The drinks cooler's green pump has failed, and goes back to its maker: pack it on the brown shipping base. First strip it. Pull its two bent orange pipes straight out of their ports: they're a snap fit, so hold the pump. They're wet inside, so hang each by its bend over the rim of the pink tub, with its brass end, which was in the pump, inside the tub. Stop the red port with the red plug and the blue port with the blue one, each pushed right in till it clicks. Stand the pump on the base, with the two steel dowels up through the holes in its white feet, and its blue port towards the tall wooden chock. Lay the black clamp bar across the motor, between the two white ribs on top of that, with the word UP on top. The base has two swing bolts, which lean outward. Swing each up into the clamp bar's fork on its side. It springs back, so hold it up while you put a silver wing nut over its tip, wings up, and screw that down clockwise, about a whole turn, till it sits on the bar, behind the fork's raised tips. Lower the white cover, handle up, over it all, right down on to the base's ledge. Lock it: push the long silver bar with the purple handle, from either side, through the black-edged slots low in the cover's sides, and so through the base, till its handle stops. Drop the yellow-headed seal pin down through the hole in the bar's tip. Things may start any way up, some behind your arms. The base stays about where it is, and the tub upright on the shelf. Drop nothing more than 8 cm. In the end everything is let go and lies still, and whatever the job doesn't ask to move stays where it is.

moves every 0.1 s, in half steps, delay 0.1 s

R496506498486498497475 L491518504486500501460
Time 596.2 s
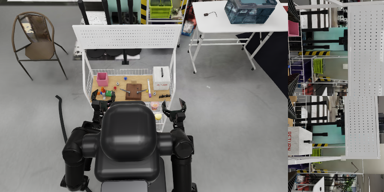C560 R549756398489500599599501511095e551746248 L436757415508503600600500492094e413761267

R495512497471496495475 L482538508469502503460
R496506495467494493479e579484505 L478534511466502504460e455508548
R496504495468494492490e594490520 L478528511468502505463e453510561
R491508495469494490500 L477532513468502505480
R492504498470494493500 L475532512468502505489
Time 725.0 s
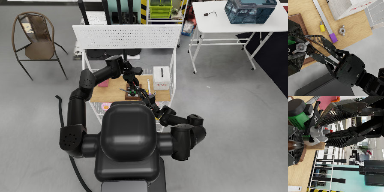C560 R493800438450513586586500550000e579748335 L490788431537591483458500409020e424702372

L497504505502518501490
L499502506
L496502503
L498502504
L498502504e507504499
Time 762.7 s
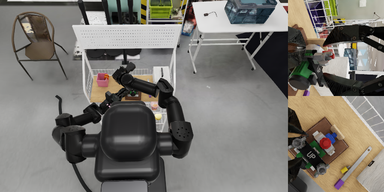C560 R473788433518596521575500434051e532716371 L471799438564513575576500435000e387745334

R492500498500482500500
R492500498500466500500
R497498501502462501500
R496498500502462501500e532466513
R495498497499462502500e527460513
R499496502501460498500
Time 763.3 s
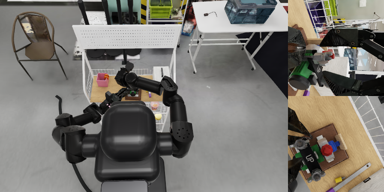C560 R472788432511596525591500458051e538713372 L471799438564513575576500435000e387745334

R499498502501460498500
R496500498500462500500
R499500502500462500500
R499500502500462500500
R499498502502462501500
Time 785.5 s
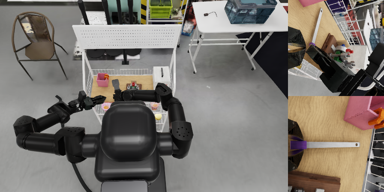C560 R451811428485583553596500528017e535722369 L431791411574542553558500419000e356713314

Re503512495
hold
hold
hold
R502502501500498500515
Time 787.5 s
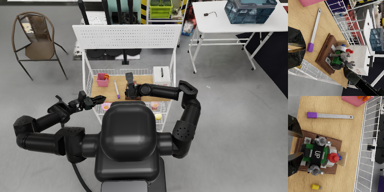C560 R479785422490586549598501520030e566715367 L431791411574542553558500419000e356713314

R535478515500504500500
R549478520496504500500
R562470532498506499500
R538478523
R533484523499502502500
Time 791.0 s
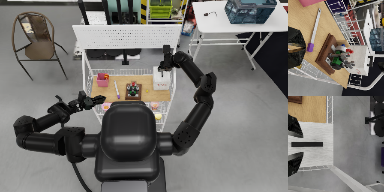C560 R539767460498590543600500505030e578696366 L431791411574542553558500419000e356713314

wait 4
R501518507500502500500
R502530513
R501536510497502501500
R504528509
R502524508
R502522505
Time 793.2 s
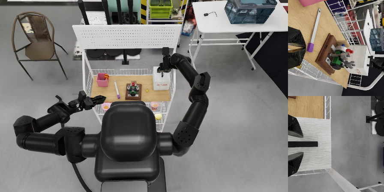C560 R539777464498591542600500504030e573699368 L431791411574542553558500419000e356713314

hold
R500500500500502500470
R500500500500502500470
R500500500500500500479
R502500501500500500489
R502500501500500500489
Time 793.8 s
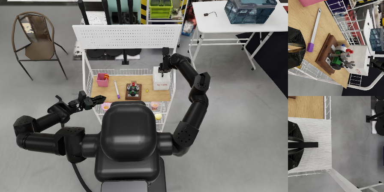C560 R539777464498591542600501503012e573698368 L431791411574542553558500419000e356713314

R502500501500500500489
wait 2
R500472500
R500446500
R484412496
R470398488
R457394483
R453394481502500501490
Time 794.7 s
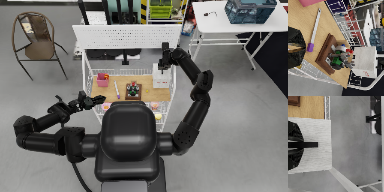C560 R536762461499591541600500502012e574693368 L431791411574542553558500419000e356713314

R444400476e497482501
R436408474504502502490e495486502
R429432472
R436452476
R437460477
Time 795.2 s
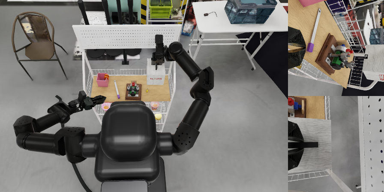C560 R523742454500591541600500500012e573688368 L431791411574542553558500419000e356713314

R433468477503500499490
R431478476e481474506
R428484474502500501490e481470506
R436488476
R431494476
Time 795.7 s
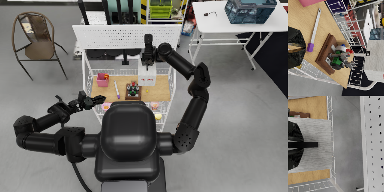C560 R506737448500591542600500499012e568684370 L431791411574542553558500419000e356713314

R429496475500500500490
R432498474e467476507
R440500476e470472504
R454494484504502497490
R461496488
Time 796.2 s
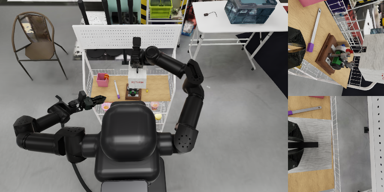C560 R490737442501591542600500498012e561681372 L431791411574542553558500419000e356713314

R474496490
R485506494e491480500
R489512496e492478498
R490510497
R490508497
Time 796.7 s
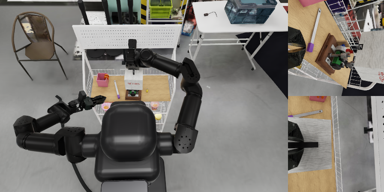C560 R484739440501591543600500497012e557679373 L431791411574542553558500419000e356713314

R489508496
R489510496
R489512496e494490499
R491508495e494486499
hold
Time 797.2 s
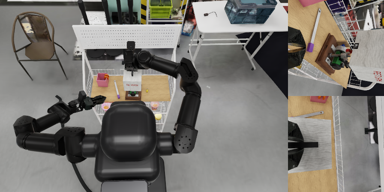C560 R482742440501591542600500497012e556679373 L431791411574542553558500419000e356713314

R497496501
R497496501
R497496501
R499494502
R499494502
R500496500
hold
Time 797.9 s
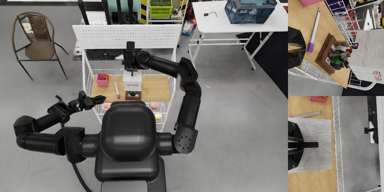C560 R482742440501590543600500497012e555678373 L431791411574542553558500419000e356713314

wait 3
R498512499499502502490
R498530499
R501556498
R501572498
R502578496
R502578496
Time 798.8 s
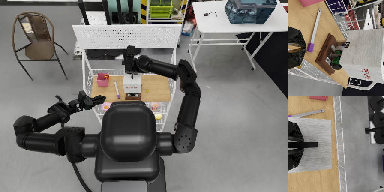C560 R482752440501590543600501496012e556683373 L431791411574542553558500419000e356713314

R500550496
R498544495
R496546500
R500552496
R501534498
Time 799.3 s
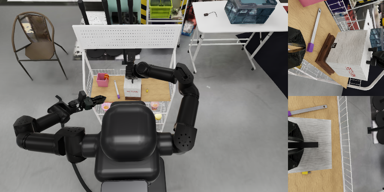C560 R482766440501590543600501496012e555689374 L431791411574542553558500419000e356713314

R500526500
R500524500
R501524498
R501516498
R498514499
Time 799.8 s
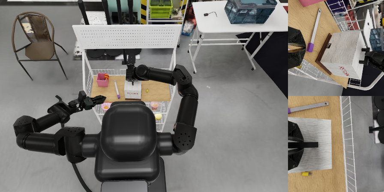C560 R482771440501591542600501496012e555692374 L431791411574542553558500419000e356713314

R498516499
R500518500
R500518500
R500514500
R500508500
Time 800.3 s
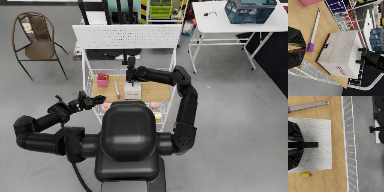C560 R482775440501591542600501496012e554693374 L431791411574542553558500419000e356713314

R500504500
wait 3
R501502498498502499516 L506504506491490504530
R501502498498502499516 L514510512480478507530
R501502498500500500514 L523502512478474506525
R501502498500500500506 L524502511478474506509
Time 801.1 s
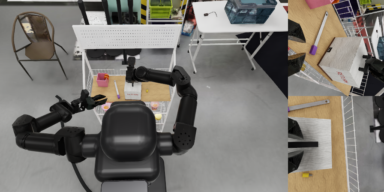C560 R482775440502591542600500496023e554693374 L432793413566550556567494426024e356712314

R500474496 L525502509477476505500
R501444494 L526502510477476504500
R513432480506498501500 L523502512481478506500
R527444463512496502500 L519502511483480507500
R527464460511494501500 L516498509486484504500
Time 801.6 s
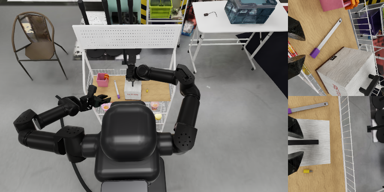C560 R484766437501589545600501495026e559690373 L436795416549565558583485447029e358712319

R532490463514492499500 L514500508487486502500
R549510465521494500500 L511504508486484504500
R557526458519494499500 L512504511486484504500
R554534456519492499500 L512504511485482506500
R554534459520492502500 L512504511485482506500
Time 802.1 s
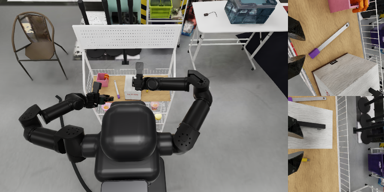C560 R496765430499580561600501500026e576691367 L440797418537575555591482463029e361715327

R557540458516494500500 L515502510486484504500
R554544463516494500500 L509504512485482503500
R552550467518494501500 L511504513484482505500
R554554468516496500500 L509504512485482506500
R538566480512496500500 L512504511486482504500e528522529
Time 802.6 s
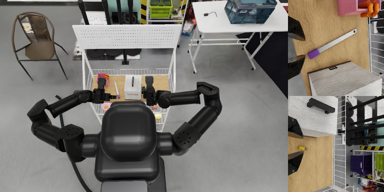C560 R509773424494565575600501506026e590700357 L443798419525584548597482481029e368718336

R525574496510496499500 L510506510484482505500
R523574504508498498500 L511506508485482503500
R509572512 L509506512486482504500
R496570523e476548507 L509506512485482506500
R489564528501500498500e473548508 L510504510485482506500
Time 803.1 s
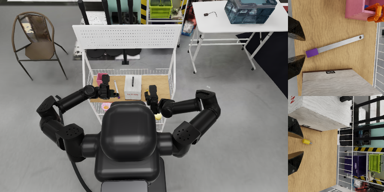C560 R514789425492559580600500509026e591709354 L446800421514591539599485500029e375722343

R492556527 L508504511486484504500
R492546523 L507504508489486503500
R494536519 L502504508492488502500
R495530513 L504504505493492501500
R497524510 L502502505495492502500
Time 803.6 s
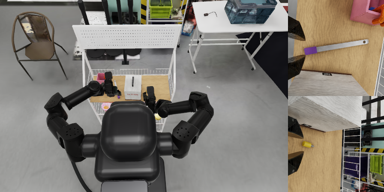C560 R511801431492559581600500509026e584718357 L449801423507595530598489513029e382724349

R500518509 L503502504496494503500
R498516508 L503502504497496501500
R497510505
R499506502 L503502504492492502500
L509504505486486504500
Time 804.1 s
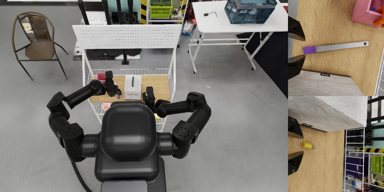C560 R510805433493559581600500509026e582720357 L449802424505596527598490518029e385725351

L511504508486484504500
L503506506491486504500
L500502504496494503500
Le500490504
Le498490504
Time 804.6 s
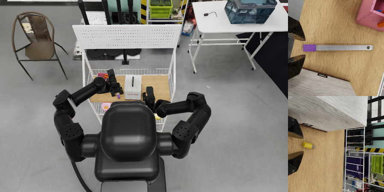C560 R510805433493559581600500509026e582720357 L452803424500598519596495528029e391725355

hold
hold
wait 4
R500512513 L501518503
R498522524502500501500 L500532504499498497500
R502522526 L499536502
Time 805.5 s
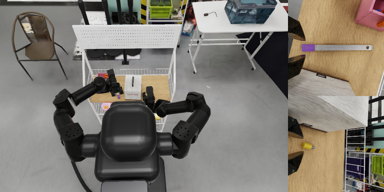C560 R510807435492559581600500509026e581721358 L451804425500598520596494528029e392724356

R503518520 L497530501
R501512519 L502524501
R500510516 L502520501
R501508514 L501518498
R500508512 L500518500
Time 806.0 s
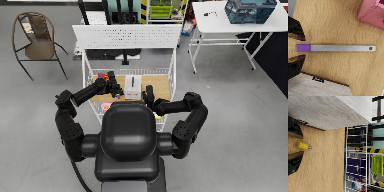C560 R510810439492558581600500509026e577723359 L451810426501598519596493529029e394726356

R500508512 L500518500
R500510512 L503518499
R502506508 L501514498
L501508498e500494504
Le500492504
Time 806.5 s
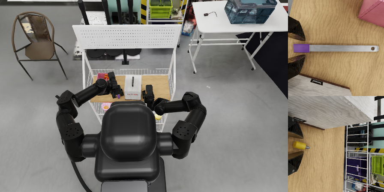C560 R510812442492558581600500509026e576724359 L451813427501598519596494529029e395727356

hold
hold
hold
hold
R500500500499500502474 L500500500500500500471
R500500500499500502474 L500500500500500500471
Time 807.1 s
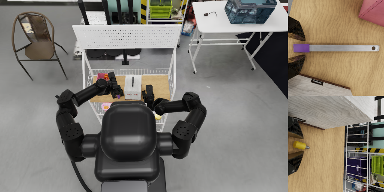C560 R510812442492558581600500509022e576724359 L451813427501598519596494528025e395726357

R502500501500500500482 L501502498500500500479
R500500500500500500488 L499502497500500500484
R500500500500500500488 L499502497500500500484
R500500500500500500488 L499502497500500500484
hold
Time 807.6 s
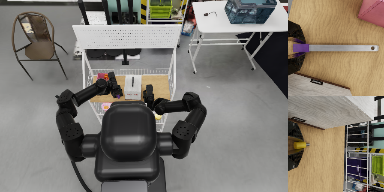C560 R510812442492558581600501509013e576724359 L451813427501598519596494529017e394726357

hold
R500490500 L496484498
R500482500 L492468498
R499478502 L492462502
R499484502 L496470503
R499482502 L500486500
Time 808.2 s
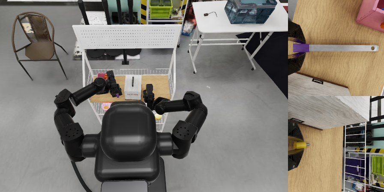C560 R510810442492559581600501509013e577722359 L450808426501598519596494529017e392724356

R502480501 L502496501
R499478502
R499482502
R499482502
R501480503 Le499488506
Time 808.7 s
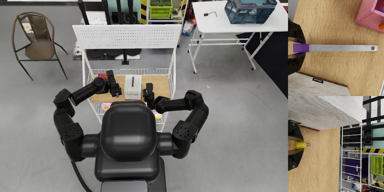C560 R510806442492559581600501509013e579720359 L450807426501598519596494529017e392724356

R499482502 Le499486506
R499488502
R500494500
hold
hold
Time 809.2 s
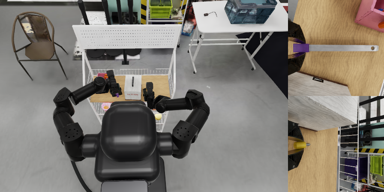C560 R509804442492559581600501509013e580719359 L450807426501598519596494528017e392722357

hold
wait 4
R503492495492510510490 L490498501500516500490
R506484489487520520490 L481496501500532500490
R501476489487524525490 L467494507501534503490
R501480485485524524490 L468496505499534502490
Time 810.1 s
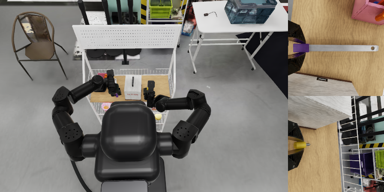C560 R511802440495563578600510499013e581718359 L448807426504598519599493513017e391719358

R500480484483524523490 L469496506499534502490
R501480485485524524490 L468496508501534503490
R500482488484524525490 L470496509502534501490
R501488489482524524490 L471496507499534502490
R497486494485524524490 L470496509499534502490
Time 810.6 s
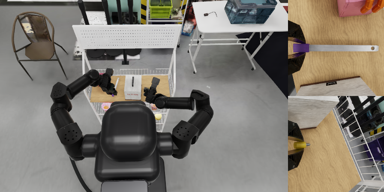C560 R512797437497574567592528474013e584718357 L441806427510598517598493481017e391713360

R497490494485524524490 L472496510500536500490
R496492495485524524490e504518489 L468496508501534503490
R496492498485524524490e501520489 L471496507501534503490
R496498500484524525490 L476498507500536500490
R496500503485524524490 L474500506499536502490
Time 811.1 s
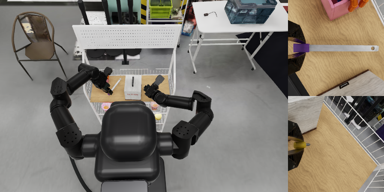C560 R511795435493582557576541450013e585721355 L433805430515598513587494450017e392707362

R495500504483526523490 L475500509501536503490
R492500502483524523490 L476502510501536503490
R493498505485524524490 L474504511499536502490
R495502504485526524490 L472504510499536502490
R494500503485526524490 L473504512502534501490e495500497
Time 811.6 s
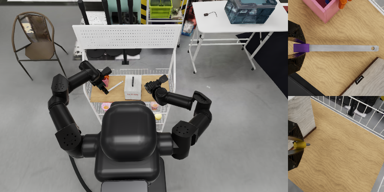C560 R510795435487588546553545428013e583723354 L427805432518598507565493424017e392702363

R494502503485524524490 L473504512502534501490e495504497
R493500505485524524490 L477508508500534500490
R495502504483526523490 L478510511502534501490
R493500505483526523490e485532490 L482510515503534499490
R493502505485524524490e484538484 L488512514503536499490
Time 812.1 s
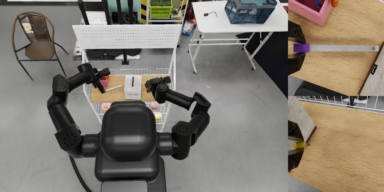C560 R508795436477590536526541413013e581727354 L422806435520598502537495407017e391702363

R495504502484526525490 L491516513505534498490
R497504501482526524490 L494518511505534498490
R495500504483524523490 L497518510504532497490
R495502504487520520490e473542483 L499518511504528497490
R498502504491516513490e470546479 L495516509503520499490
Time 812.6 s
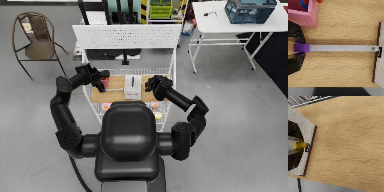C560 R506795437465589529499531405013e578734351 L421809439523597500506498400017e394706363

R495508497486520517490 L496510503500508500490
R495504502483524523490 L499504502
R495502504482526524490
R496502503483526523490e460540481
R496504503483526523490e452546479 L503502499
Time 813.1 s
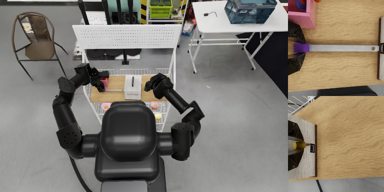C560 R505795437455586525477516404013e572742348 L420810440523597499500499400017e396708364

R492508498481526526490 L503502499
R499504502482526524490
R496502503482526524490
R497504501490516515490e471518491
R500506500498504504490e481514492
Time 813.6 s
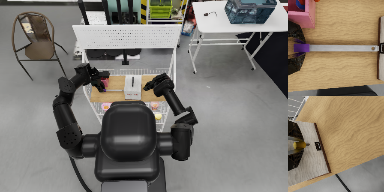C560 R503795438443579524456496410013e563748346 L421811439523597499500499400017e396708364

R497506496
R501504498
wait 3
L510502499502498501506
L520504497501498503500
L527500497
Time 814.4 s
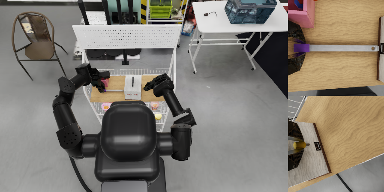C560 R503795438443578524455495411013e561750345 L422811439522597499501499400017e396708364

L529498502
L542498502
L558496502
L572496503
L572496505501504498500
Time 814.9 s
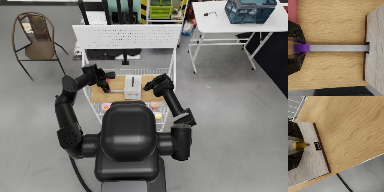C560 R503795438443578524455495411013e561750345 L432812439522598499501499400018e400707366

L574496506
L572498503500502500500
L543500501
L538500501
L538500501
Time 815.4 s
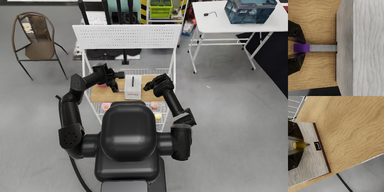C560 R503795438443578524455495411013e561750345 L448811440522598498498499400018e409708369

L551500498e521514503
L538500498e516514500
L534502496
L528500499
L521500500
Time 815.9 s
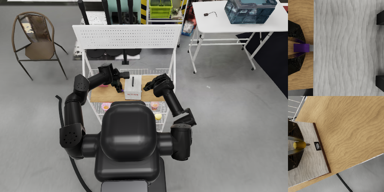C560 R503795438443578524455495411013e561750345 L457811439522598499498499400018e414710369

L512500500
L509500500
L512500500
L516500500
L516502500
